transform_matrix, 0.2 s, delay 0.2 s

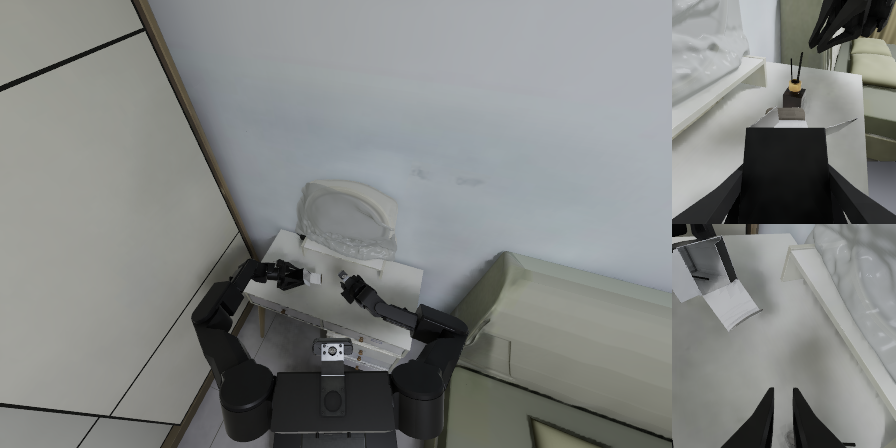R 443 -40 178, 66 48 -58, 69 -69 21, 13. L 492 153 143, 0 -97 -22, -100 0 0, 50. Camera -78 -11 1206, 63 0 -78, -1 -100 -1
right matrix: 0.301 0.689 0.660 0.443 0.535 -0.694 0.481 -0.040 0.789 0.209 -0.577 0.178; gripper: 0.013
left matrix: 0.005 -1.000 0.001 0.492 -0.225 -0.002 -0.974 0.153 0.974 0.005 -0.225 0.143; gripper: 0.050

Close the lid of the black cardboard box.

right matrix: 0.095 0.721 0.686 0.420 0.542 -0.615 0.572 0.021 0.835 0.318 -0.449 0.180; gripper: 0.009
left gripper: 0.047
